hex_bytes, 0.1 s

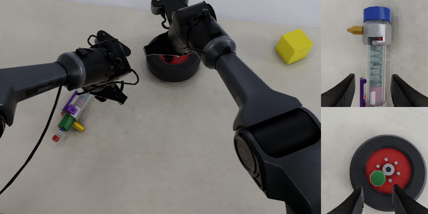R 30 602 500, -18 86 47, 94 0 35, 35. L -169 645 417, -35 87 35, 79 47 -38, 42. Camera 722, 0 87 49, 100 0 0

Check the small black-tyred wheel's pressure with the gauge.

80E8027CF800800800A33800800800800800800912
